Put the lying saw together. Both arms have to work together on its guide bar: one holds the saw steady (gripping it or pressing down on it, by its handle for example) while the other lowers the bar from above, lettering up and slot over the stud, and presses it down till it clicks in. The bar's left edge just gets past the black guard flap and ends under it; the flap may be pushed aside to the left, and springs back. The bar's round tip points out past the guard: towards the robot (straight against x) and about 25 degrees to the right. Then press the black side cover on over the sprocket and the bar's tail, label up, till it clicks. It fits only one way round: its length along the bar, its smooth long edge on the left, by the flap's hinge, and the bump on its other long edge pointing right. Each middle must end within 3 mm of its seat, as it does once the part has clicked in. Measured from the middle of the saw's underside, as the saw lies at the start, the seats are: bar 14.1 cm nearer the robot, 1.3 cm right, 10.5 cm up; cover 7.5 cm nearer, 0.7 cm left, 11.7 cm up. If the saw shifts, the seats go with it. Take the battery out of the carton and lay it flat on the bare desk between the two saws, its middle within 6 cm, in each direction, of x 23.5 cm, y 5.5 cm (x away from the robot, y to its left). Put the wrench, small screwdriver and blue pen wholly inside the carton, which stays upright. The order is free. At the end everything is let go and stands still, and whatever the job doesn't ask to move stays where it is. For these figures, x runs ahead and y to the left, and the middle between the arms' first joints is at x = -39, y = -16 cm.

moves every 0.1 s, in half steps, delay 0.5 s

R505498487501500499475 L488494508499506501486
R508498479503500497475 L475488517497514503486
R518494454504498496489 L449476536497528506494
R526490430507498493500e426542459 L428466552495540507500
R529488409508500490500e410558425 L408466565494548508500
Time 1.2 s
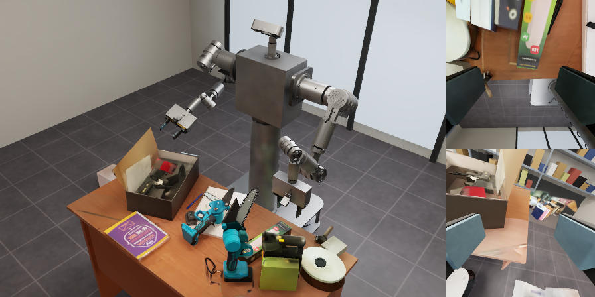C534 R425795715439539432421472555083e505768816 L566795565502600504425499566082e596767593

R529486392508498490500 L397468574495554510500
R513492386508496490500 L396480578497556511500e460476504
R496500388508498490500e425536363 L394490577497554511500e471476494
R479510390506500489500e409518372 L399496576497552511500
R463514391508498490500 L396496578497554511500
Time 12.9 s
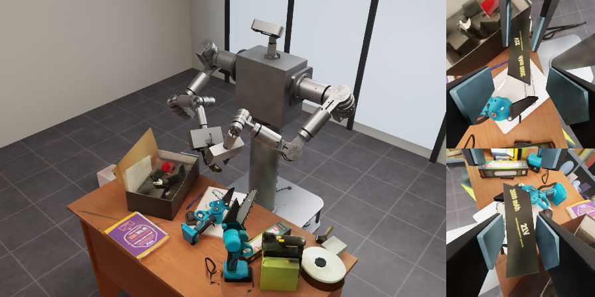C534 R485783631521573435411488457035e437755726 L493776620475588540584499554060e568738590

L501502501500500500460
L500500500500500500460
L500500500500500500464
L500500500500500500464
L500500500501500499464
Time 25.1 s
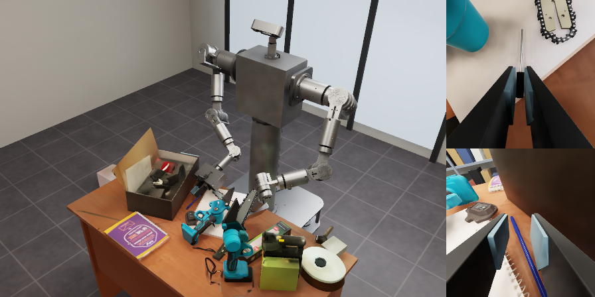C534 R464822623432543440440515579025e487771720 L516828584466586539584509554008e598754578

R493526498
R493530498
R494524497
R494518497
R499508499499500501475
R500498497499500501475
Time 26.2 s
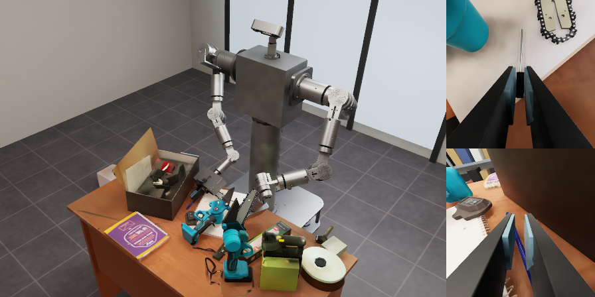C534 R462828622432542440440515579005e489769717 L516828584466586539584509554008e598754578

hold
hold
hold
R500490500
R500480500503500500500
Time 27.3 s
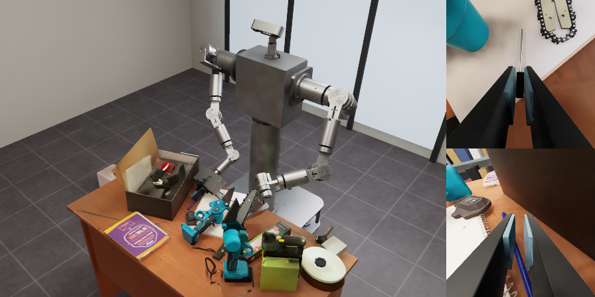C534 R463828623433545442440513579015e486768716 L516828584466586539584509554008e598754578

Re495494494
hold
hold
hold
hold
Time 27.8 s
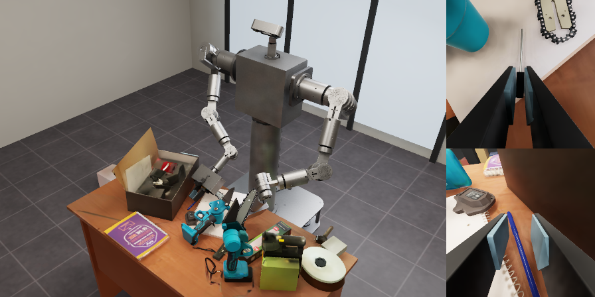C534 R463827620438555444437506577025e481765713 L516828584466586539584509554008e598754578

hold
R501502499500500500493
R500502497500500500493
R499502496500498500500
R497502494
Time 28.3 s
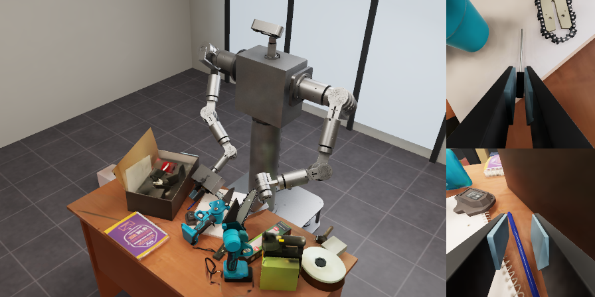C534 R463826620438555444436506577025e480765713 L516828584466586539584509554008e598754578

R499502496
R499502496
R499502496500498500500e492492491
R499502496e489490491
R499498493
R499502496500498500500
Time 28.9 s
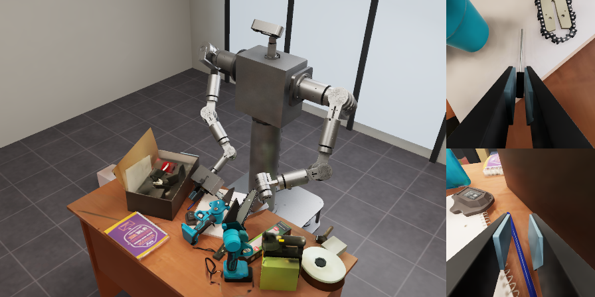C534 R462827619438555444436506577019e480765713 L516828584466586539584509554008e598754578

R500504497
R499504499
R499504499
R500506497
R500506497
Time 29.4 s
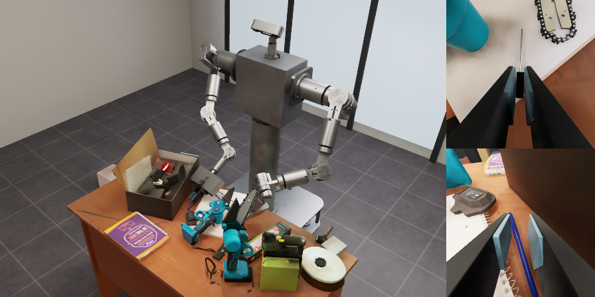C534 R462828618439555443435506576019e480763711 L516828584466586539584509554008e598754578

R499504499
R499504499e495494494
R500504500e496494493
R499502499
R499504499
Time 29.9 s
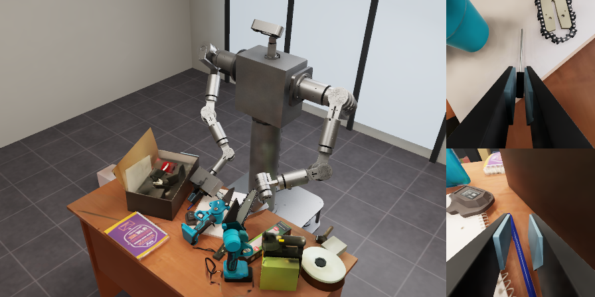C534 R461829618439555443435506575019e480763711 L516828584466586539584509554008e598754578

R500504500
R500506500
R501506499
hold
hold
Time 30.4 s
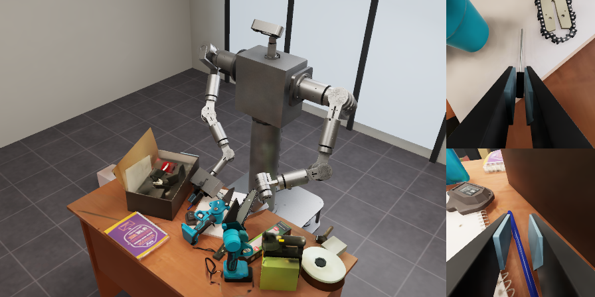C534 R461830617439555443435506575019e481762710 L516828584466586539584509554008e598754578

hold
hold
R500498500
R501496501
hold
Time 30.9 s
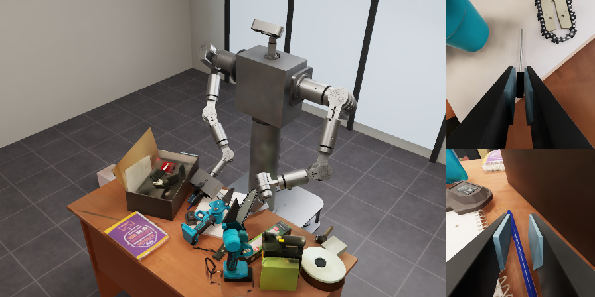C534 R461831617439555443435505575019e482762710 L516828584466586539584509554008e598754578

hold
hold
hold
R499500501500500500481
R499500501500500500481
R500500500500500500493
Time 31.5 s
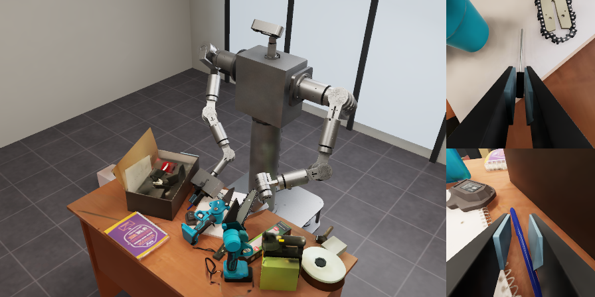C534 R462831617440555443434506575019e482763710 L516828584466586539584509554008e598754578

R501500499500500500493
R500500500500500500493
hold
hold
hold
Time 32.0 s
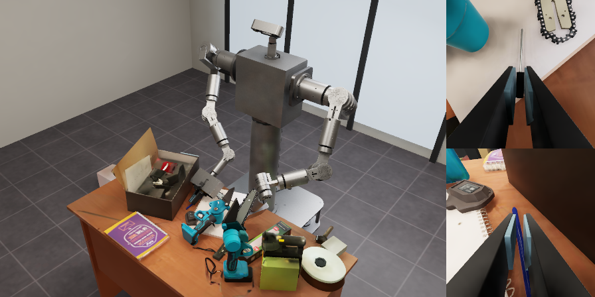C534 R462830618439555443434506575008e482763710 L516828584466586539584509554008e598754578

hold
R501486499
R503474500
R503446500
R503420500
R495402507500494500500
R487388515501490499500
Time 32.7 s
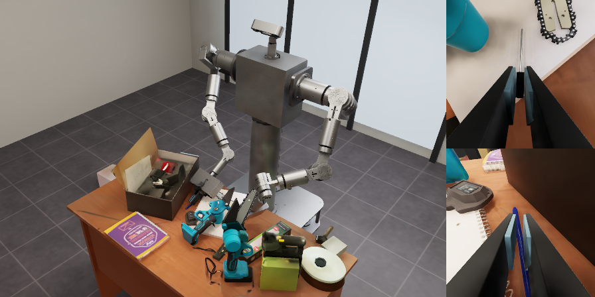C534 R461830618439555443435505576007e480762710 L516828584466586539584509554008e598754578

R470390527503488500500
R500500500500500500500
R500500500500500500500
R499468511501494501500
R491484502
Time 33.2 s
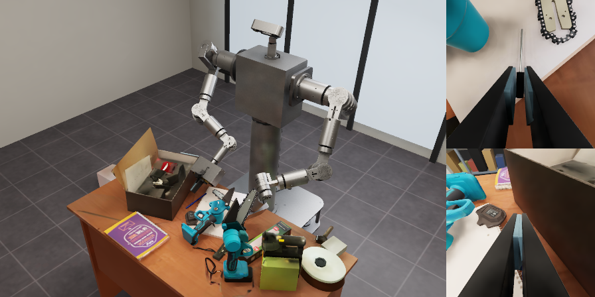C534 R462807620442556441432505573000e467758710 L515828584466586539584509554008e598754578

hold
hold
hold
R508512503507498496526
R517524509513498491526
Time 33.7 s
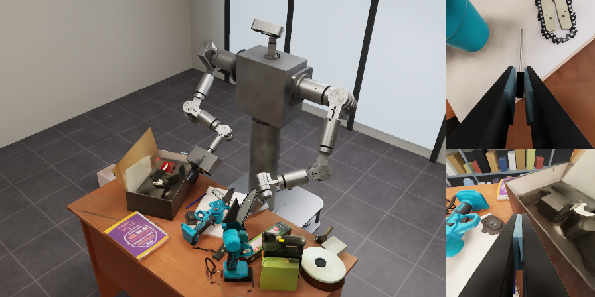C534 R460801622443556440430505571000e458756711 L515828584466586539584509554008e598754578

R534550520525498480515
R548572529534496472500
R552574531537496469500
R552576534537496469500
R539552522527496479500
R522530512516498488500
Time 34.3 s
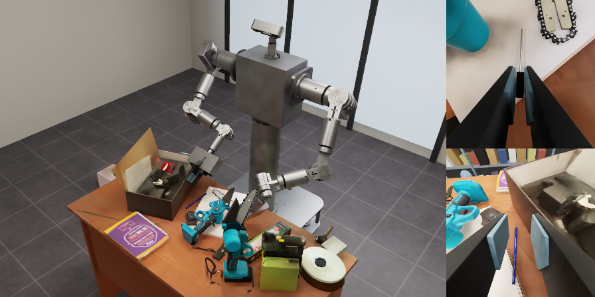C534 R463806623447564444429503571025e459756710 L515828584466586539584509554008e598754578

R511514506506500495500
hold
hold
hold
R499512496504502502492
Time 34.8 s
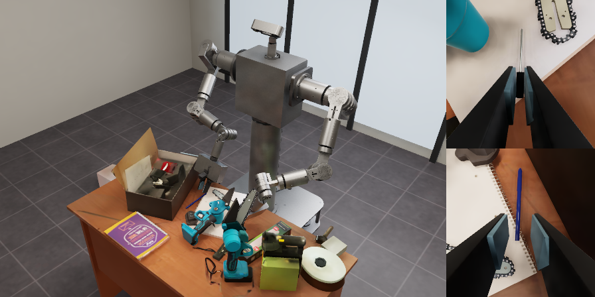C534 R475824631468589467427499568025e464756708 L515828584466586539584509554008e598754578

R498524491505506506492
R497522494503504503500
R501520499
R500512500
hold
R500500500501500501481
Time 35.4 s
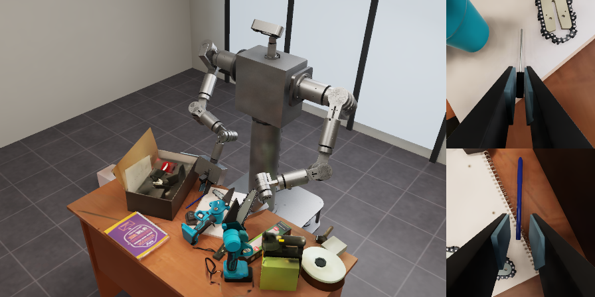C534 R475826631467590470428497570020e466755707 L515828584466586539584509554008e598754578

R500500500501500501481
R501500499500500500495
R500500500500500500495
R499500501499500501495
hold
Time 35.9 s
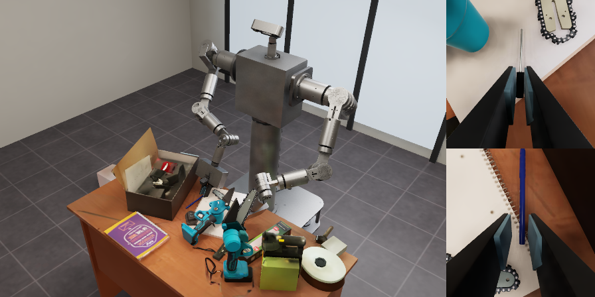C534 R475829630467590471429497570012e470755706 L515828584466586539584509554008e598754578

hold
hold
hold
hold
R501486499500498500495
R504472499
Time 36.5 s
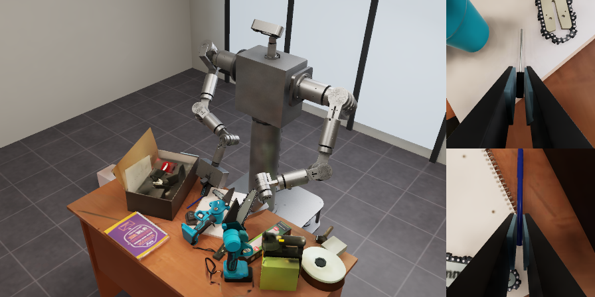C534 R476829630467589470428497570006e470755706 L515828584466586539584509554008e598754578

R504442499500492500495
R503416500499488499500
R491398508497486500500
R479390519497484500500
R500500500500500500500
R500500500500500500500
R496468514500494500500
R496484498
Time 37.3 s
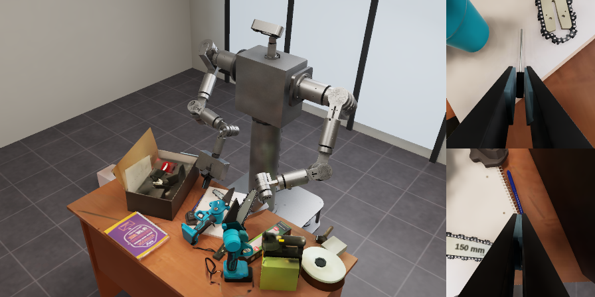C534 R477815631469590468424497565000e464752705 L515828584466586539584509554008e598754578

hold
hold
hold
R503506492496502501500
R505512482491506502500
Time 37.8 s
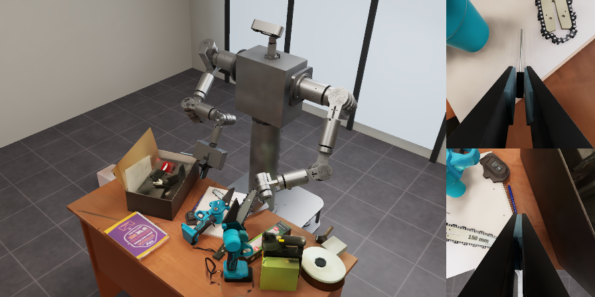C534 R475805633470589466421497561000e458749706 L515828584466586539584509554008e598754578

R512526465480512502500
R515538448469516504500
R498550445461520508500
R480556442456524511500
R464554460464522511500
R456544472470516511500
R465530483478512509500
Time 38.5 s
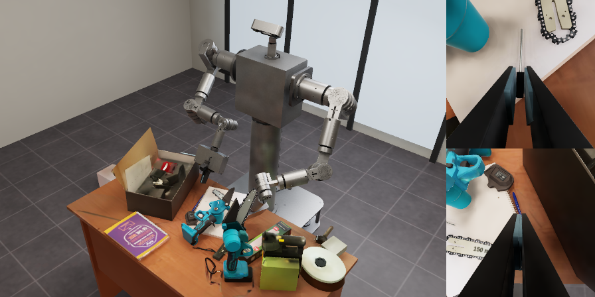C534 R476809626466584457425504566000e461752707 L515828584466586539584509554008e598754578

R479520495490508504500
R492508497494502500500
hold
hold
hold
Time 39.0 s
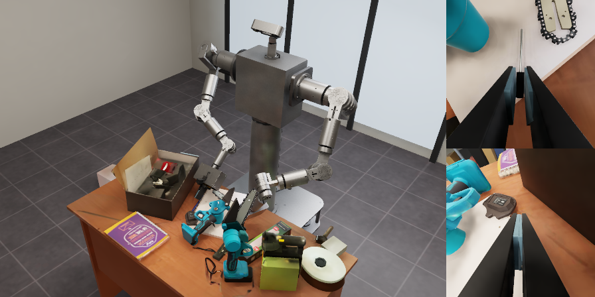C534 R468822614449561439438523575000e472761710 L515828584466586539584509554008e598754578

hold
R499516499
R496530498
R497526500
R497522500
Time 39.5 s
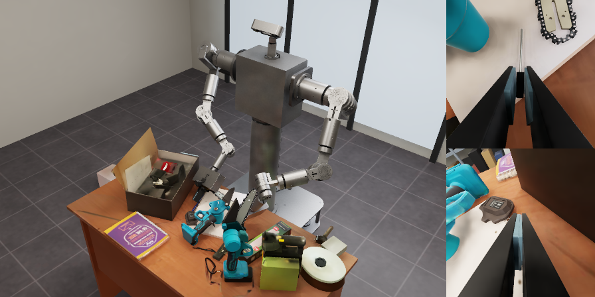C534 R466823613448558438439525575000e475762711 L515828584466586539584509554008e598754578

R495512507501504501500
R494504514501508501500
R492502515500508500500
R489502515500510500500
R491504517499510499500
R494502517499508499500e494496497
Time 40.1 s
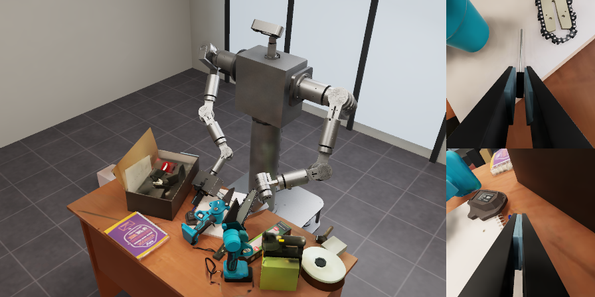C534 R465829613447558438439525576000e478763711 L515828584466586539584509554008e598754578

R492502515500508500500e497494494
R489500512500508503500
R497492508
R500482503
R502486496506494503524
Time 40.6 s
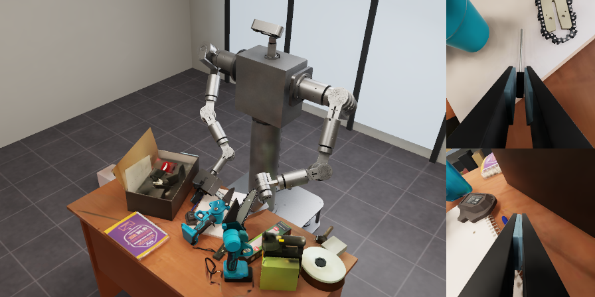C534 R463830617442558443446526580000e479763711 L515828584466586539584509554008e598754578

R503490492508488506524
R505492490509484510513
R505496487513482515500
R505498487515480513500
R505496487515480513500e491486490
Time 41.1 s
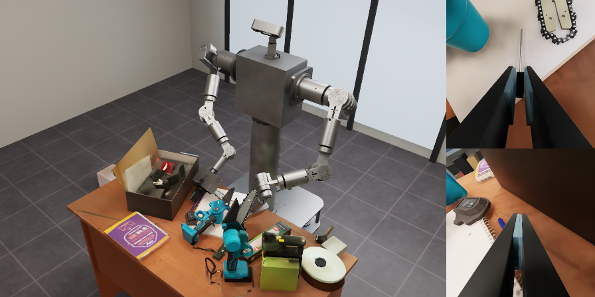C534 R462828620440558446449524583005e478763711 L515828584466586539584509554008e598754578

R502496490511484512500
R502496490509486510500
R502500496505492506500
hold
hold
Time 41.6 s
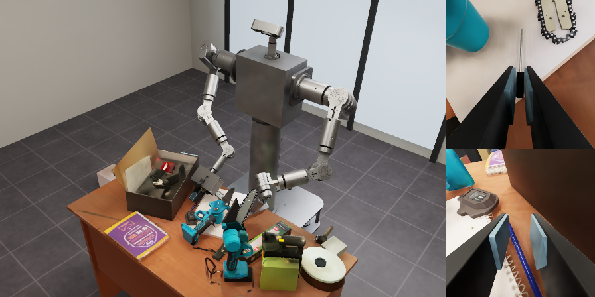C534 R463827617442558443434508575023e476761709 L515828584466586539584509554008e598754578

hold
hold
R501502499497504497476
R504502499493508493476
R503504500493508493491
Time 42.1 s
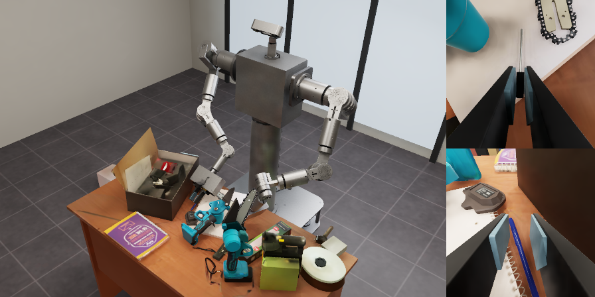C534 R464826616443558442428500570023e475759708 L515828584466586539584509554008e598754578

R506506497492508491500
R506506497492508491500
R506506500492508491500
R503510500495506494500
R501514499
R501508499
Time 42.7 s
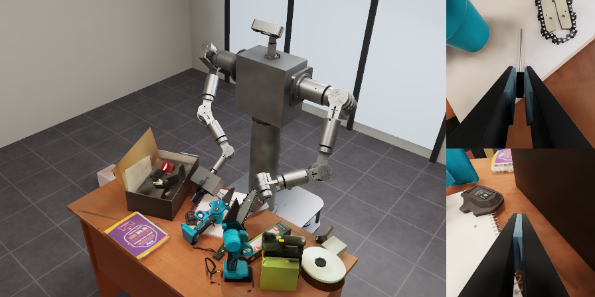C534 R463827616443558442432506573000e476760708 L515828584466586539584509554008e598754578

hold
hold
hold
R498502507500504500500
R492504512500508500500
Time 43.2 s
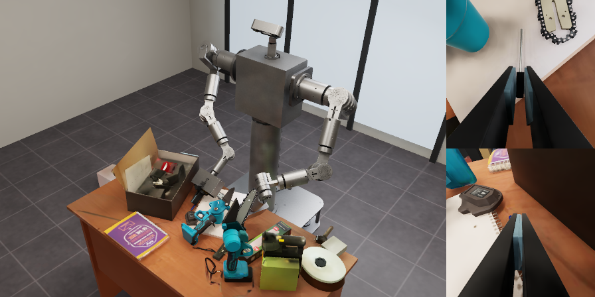C534 R464829615443558442435512575000e479761709 L515828584466586539584509554008e598754578

R491504517500510500500
R492502521500512500500
R492502521499512499500
R492502518499510499500
R495502510
hold
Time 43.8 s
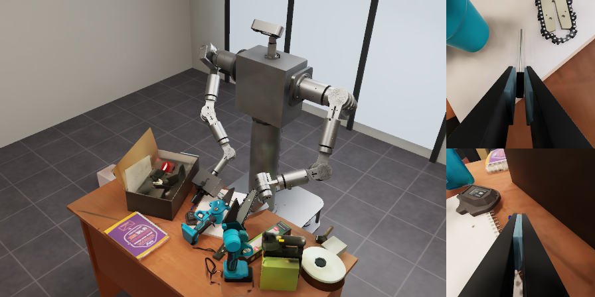C534 R464829617441558444439513578000e481761709 L515828584466586539584509554008e598754578

R500492500
R500484500
R500484497503496503522
R502488493505492506522
R504492486508488506512
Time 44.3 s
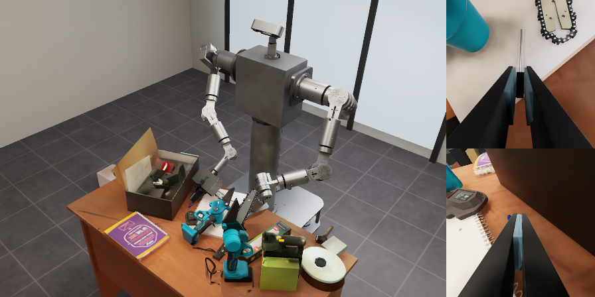C534 R462829620437557448445514582000e481761709 L515828584466586539584509554008e598754578

R505496482511482509500e491486487
R505498485508484509500
R502496487507486507500
R499498493506492503500
hold
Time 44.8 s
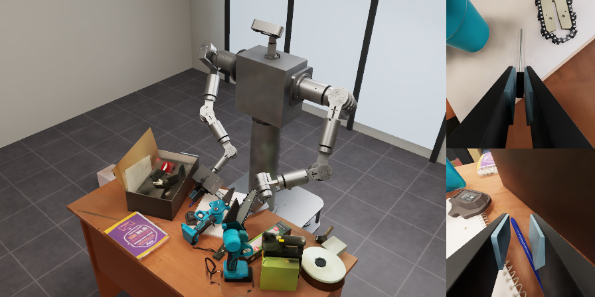C534 R462827620438558447440508580021e478760709 L515828584466586539584509554008e598754578

hold
hold
hold
R498506507497502503500
R498510513496504504500
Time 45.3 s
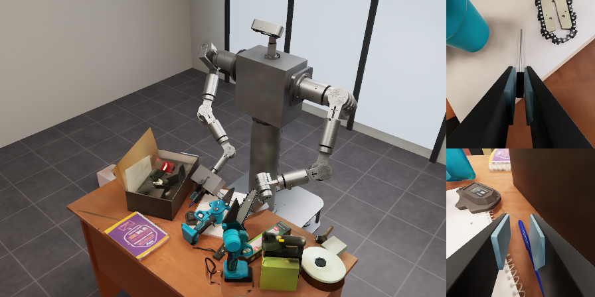C534 R463827617441559445432500573021e477759707 L515828584466586539584509554008e598754578

R498516513
R498518510497502503500
R498516504
R501516501
R501508501
hold
R500500500501500499486
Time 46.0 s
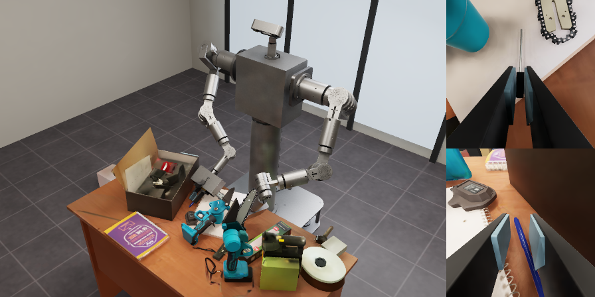C534 R462829619438556444433500574021e478760708 L515828584466586539584509554008e598754578

R501502499501500499486
R500502500500500500495
hold
hold
hold
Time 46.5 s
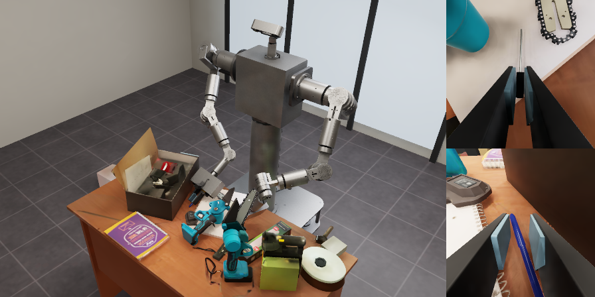C534 R462831619438555444434500575017e481761709 L515828584466586539584509554008e598754578

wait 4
R501500501
R501500504
R501500504
R501500504
R503500506
R501500504
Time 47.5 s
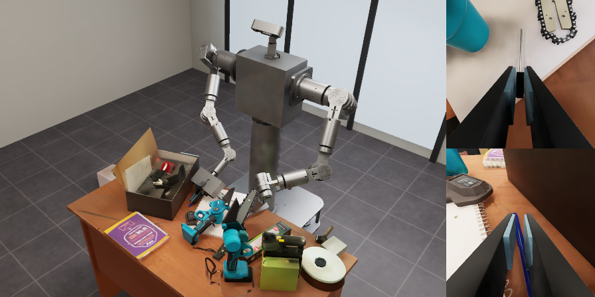C534 R462831619438555444433500575009e481761709 L515828584466586539584509554008e598754578

R501500504
R503500506
R501500504
R501500504
R503500506
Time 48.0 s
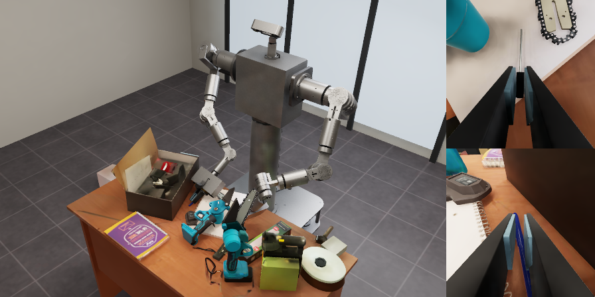C534 R462831621438555444433500574009e480762709 L515828584466586539584509554008e598754578

R503500506
R501500504
R501500504
R501500504
R503500506
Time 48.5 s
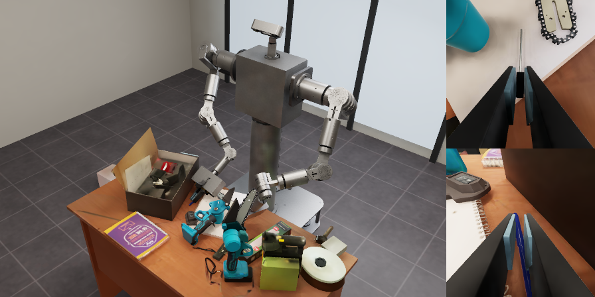C534 R463831622438555444433500574009e479762710 L515828584466586539584509554008e598754578

R503500506
R501500504
R501500504
R503500506
R501500504
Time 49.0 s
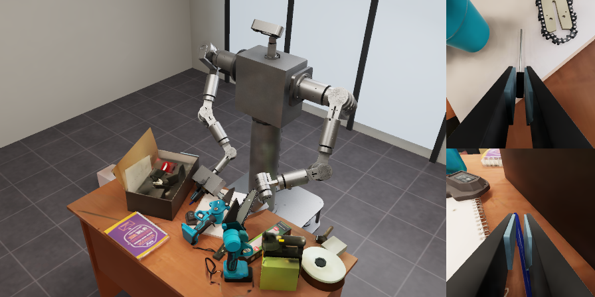C534 R463831623438555444433500574009e477762710 L515828584466586539584509554008e598754578

R501500504
R503500506
R503500506
R501500504
R501500504
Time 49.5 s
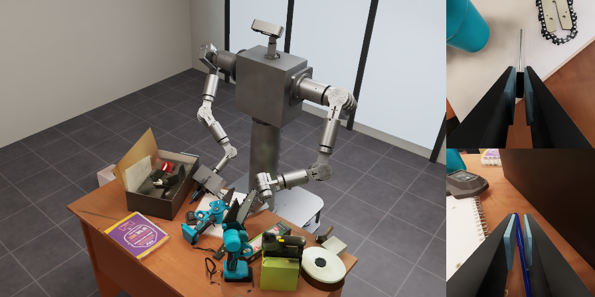C534 R464831624438555444433500575009e476763711 L515828584466586539584509554008e598754578

R503500506
R503500506
R501500504
R501500504
R503500506
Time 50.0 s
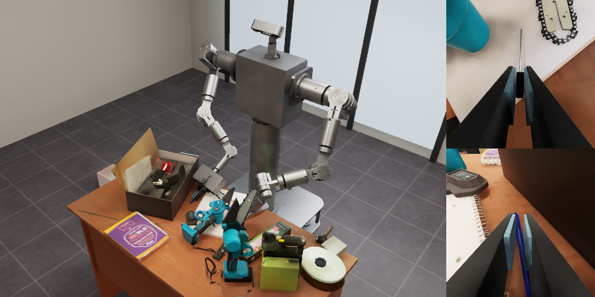C534 R464831626438555444433500574008e475763711 L515828584466586539584509554008e598754578

R503500506
R501500504
R501500504
R501500504
R501500504
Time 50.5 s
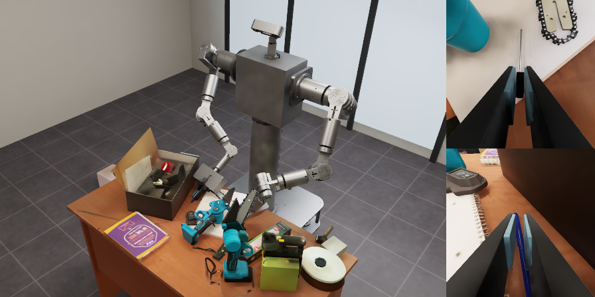C534 R464831627438555444433500575008e474763712 L515828584466586539584509554008e598754578

R503500506
R503500506
R503500506
R501500504
R501500504
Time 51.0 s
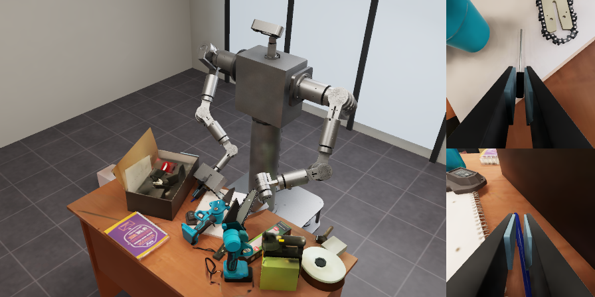C534 R465831628438555444433500575008e474764712 L515828584466586539584509554008e598754578

R503500506
R503500506
R501500504
R501500504
R503500506
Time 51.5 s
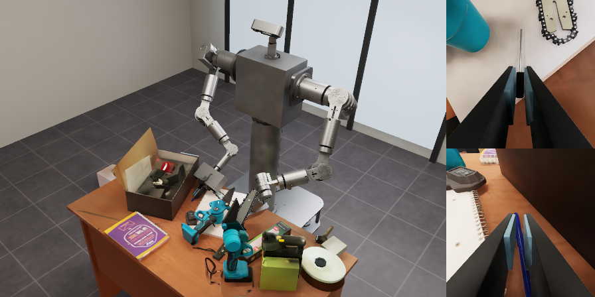C534 R465831629438555444433500575008e473764713 L515828584466586539584509554008e598754578

R503500506
R501500504
R500500506
R503500506
R501500504
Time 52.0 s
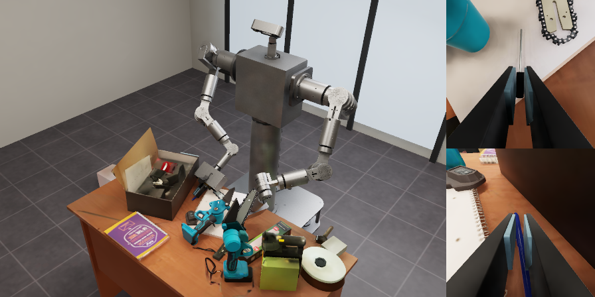C534 R466831631438555444433500575008e472765714 L515828584466586539584509554008e598754578

hold
hold
hold
hold
R504498510
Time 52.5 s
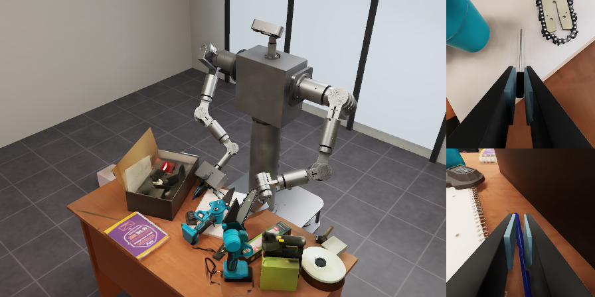C534 R466831632438555444433500575008e472765714 L515828584466586539584509554008e598754578

R506498519
R507500529
R510500534
R512500540
R513500545
R513500545
R513500545e495522534
